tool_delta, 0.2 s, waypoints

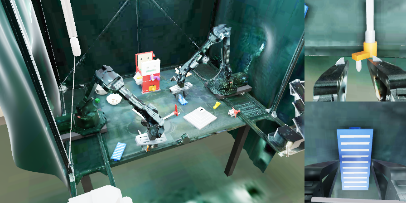R 196 920 1196, 0 100 0, 91 -1 42, 45. L -24 900 745, -29 95 12, 90 23 37, 29. Camera 936, 0 62 78, 100 0 0

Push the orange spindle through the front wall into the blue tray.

R500500500500500500455 L500500500500500500496
